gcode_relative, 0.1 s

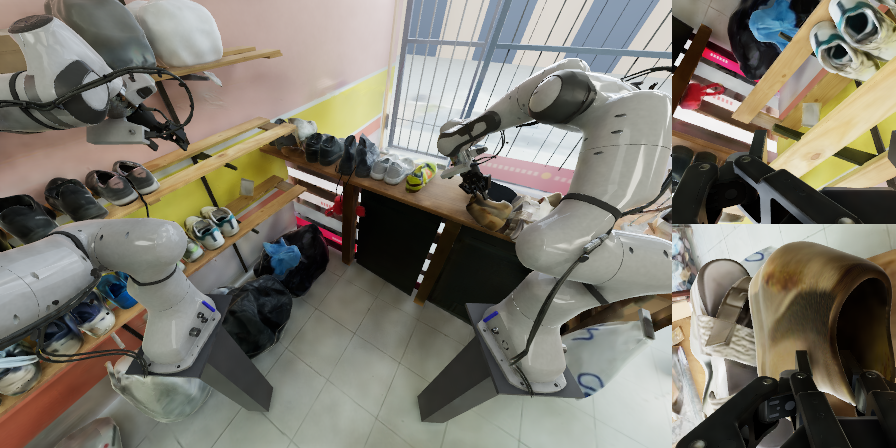R 524 -567 88, -51 -48 -71, 57 43 -70, 27. L 345 537 392, 47 0 -89, -1 100 -1, 89. Camera -313 -2 716, 72 5 -69, 5 -100 -2

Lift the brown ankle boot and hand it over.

T1 G91 G1 X-0.4 Y0.0 Z0.3 A0.0 B0.0 C0.0 S0.0
